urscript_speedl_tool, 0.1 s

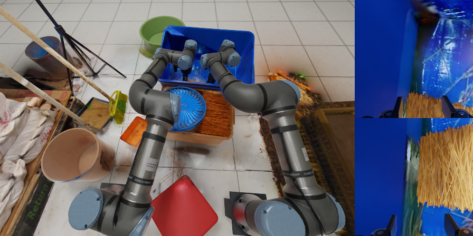R 210 885 714, -29 90 -31, 9 35 93, 63. L 26 883 737, -13 98 -14, 1 15 99, 54. Camera 1015, -2 89 45, 100 3 0

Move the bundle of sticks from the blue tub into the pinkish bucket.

speedl(in_tool([-0.004, 0.006, 0.013, 0.00, 0.00, 0.00]), a=5) # right
rq_move(70) # right
speedl(in_tool([-0.003, 0.007, 0.019, 0.00, 0.00, 0.00]), a=5) # left
rq_move(98) # left
